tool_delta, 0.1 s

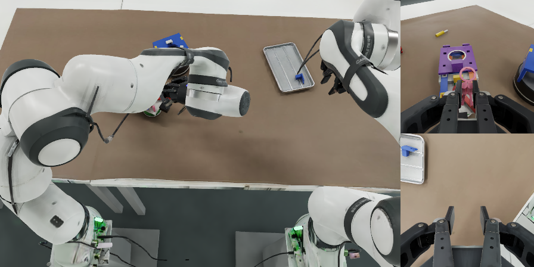R 409 783 553, 0 100 0, 39 0 -92, 40. L -117 884 605, -74 49 47, 54 2 84, 18. Camera 1031, 2 90 44, 100 -2 0

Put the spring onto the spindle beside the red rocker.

R500500500500500500501 L493489499503497496482
